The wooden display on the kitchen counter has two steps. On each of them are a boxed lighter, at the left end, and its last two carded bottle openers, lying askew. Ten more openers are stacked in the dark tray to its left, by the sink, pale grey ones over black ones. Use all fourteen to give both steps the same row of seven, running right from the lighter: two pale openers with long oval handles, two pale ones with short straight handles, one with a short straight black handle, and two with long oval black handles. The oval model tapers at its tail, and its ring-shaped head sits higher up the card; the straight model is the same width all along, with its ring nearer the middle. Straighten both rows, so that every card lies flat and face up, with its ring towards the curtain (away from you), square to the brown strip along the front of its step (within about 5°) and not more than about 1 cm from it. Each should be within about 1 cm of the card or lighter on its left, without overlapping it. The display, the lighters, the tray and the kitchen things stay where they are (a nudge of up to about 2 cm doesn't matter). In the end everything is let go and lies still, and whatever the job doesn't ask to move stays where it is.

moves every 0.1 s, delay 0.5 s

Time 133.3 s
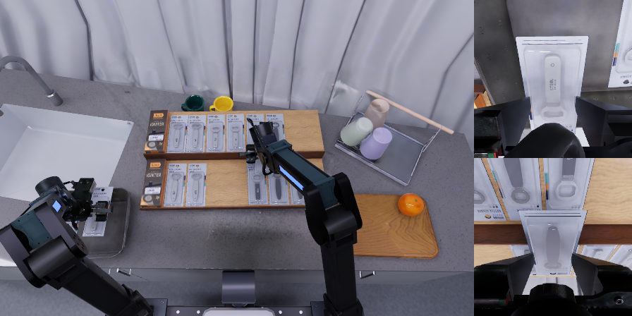C562 R524726378500586551400500500051 L388734327501597526400501501051

R526504524 L531500513500497501490
R526504523 L531500512500497501490
R526504523 L531500513500497502490
R525504523 L531500512500497502490
R521514519 L531500513501497502490
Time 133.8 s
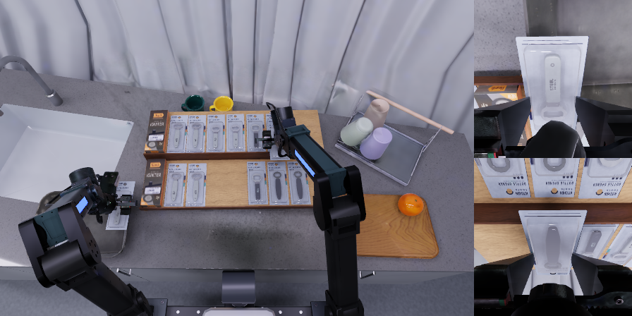C562 R538724390501586551400500501051 L405734332501597526400501502051

R516523514 L530500513501497502490
R506528506 L531500514501498502490
R500526502 L531502514
R497519502 L531502513500497501490
R497516501 L530502513500497501490
